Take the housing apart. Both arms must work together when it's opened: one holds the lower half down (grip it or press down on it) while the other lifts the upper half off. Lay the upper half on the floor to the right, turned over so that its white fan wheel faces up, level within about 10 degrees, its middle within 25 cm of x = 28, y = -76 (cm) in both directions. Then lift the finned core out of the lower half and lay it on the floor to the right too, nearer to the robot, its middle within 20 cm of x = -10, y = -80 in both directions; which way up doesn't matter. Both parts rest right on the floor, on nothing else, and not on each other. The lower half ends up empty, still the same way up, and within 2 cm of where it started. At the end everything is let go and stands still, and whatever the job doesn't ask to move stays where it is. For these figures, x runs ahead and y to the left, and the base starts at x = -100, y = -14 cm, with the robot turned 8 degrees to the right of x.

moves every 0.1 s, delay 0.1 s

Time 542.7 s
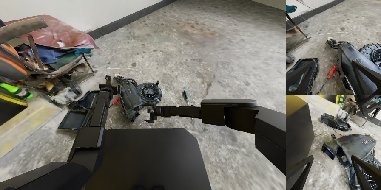C560 R496651304412546512501477597099e592575286 L436635355493553584599513500099e431606237

R496518496e509530509 L501521500e494545500
R496518496e508530508 L501521500e494543500
R496518496e507529508 L502522500e495542500
R496517496e506528507 L502522500e495540500
R496518495e506528506 L502522500e496538500
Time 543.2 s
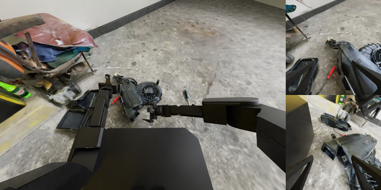C560 R497649299412546511500477597099e595573283 L438632349492553584599512501099e433606231

R495518496e505528505 L502522500e496536500
R495518496e503527505 L502522500e496534500
R495518496e503526504 L502522500e496532500
R496518496e503525503 L500521500e496530500
R496518496e502525502 L499521500e497528500
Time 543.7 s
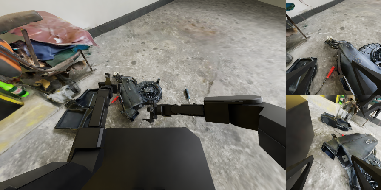C560 R500648299412546512501477597099e599573283 L442632350493553584599512500099e436608232

R496518495e501524502 L499521500e497526500
R496518495e501523501 L498521500e497524500
R496518495e500523500 L498521500e497522500
R496516496e500520500 L498519500e496519500
R496513496e500517500 L498516500e497516500
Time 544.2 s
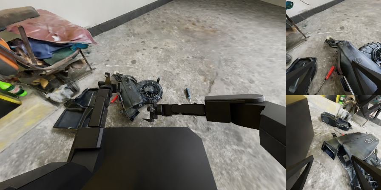C561 R500645302412546512501477597099e599571286 L443629353494553585599512500099e435606235

R496510496e500514500 L498513500e497513500
R496507496e500511500 L498510499e497510500
R496504496e500508500 L497507499e497507500
R496502497 L497505499
R496500497 L497503499
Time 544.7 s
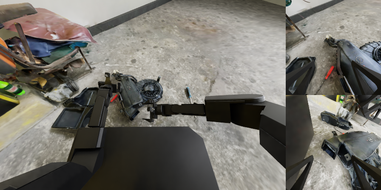C560 R500645301412546512501477597099e599571286 L443629353494553585599511500099e435606235

R496500496 L497503499
R496500496 L497503499
R496500497 L497503499
R497500498 L498503499
R497500498 L499503499
R498500499 L500503500
R498500499 L500503500
L500503500
L500502500
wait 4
R500501500500500500460 L515502500497505500486
